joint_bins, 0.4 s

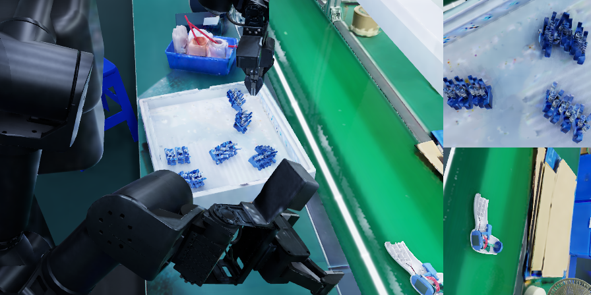R joints 21 -8 -24 -153 13 71 50, 367 -325 206, 81 22 -54, 27 -96 1, 107. L joints -84 53 -103 -129 1 55 -70, 378 180 149, 0 -1 -100, -93 36 0, 0. Camera 161 -708 780, 11 73 -67, 99 -16 -1

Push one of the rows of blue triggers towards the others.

128 128 128 128 128 128 128 255 134 122 126 140 127 120 135 0
